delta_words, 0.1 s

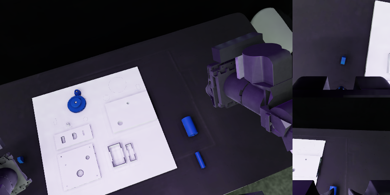R 165 531 270, -31 65 70, 92 0 40, 28. L -358 719 80, -29 84 46, 85 0 53, 9. Camera 761, -1 91 42, 100 1 0

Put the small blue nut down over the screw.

R tipaway 0 L right 39 up 24 away 64 tipaway 1 cw 8 tipleft 1 close 9
